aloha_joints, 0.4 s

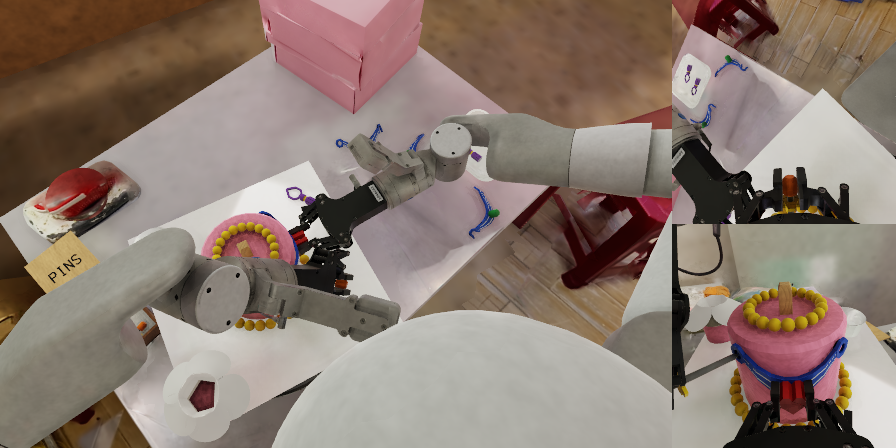R joints 82 61 -110 -100 74 -19 47, 364 -41 271, -1 99 -17, 100 1 -2, 22. L joints -95 41 86 -125 -34 30 -51, 265 -54 305, -1 -59 -81, -69 59 -42, 13. Camera 108 37 897, 37 -19 -91, -47 -89 0
[-1.654, 0.711, 1.508, -2.181, -0.591, 0.515, -0.894, 0.18, 1.424, 1.073, -1.915, -1.751, 1.294, -0.330, 0.817, 0.31]

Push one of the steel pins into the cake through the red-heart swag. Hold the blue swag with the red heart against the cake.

[-1.652, 0.746, 1.519, -2.160, -0.574, 0.463, -0.919, 0.00, 1.427, 1.076, -1.916, -1.754, 1.292, -0.330, 0.814, 0.12]
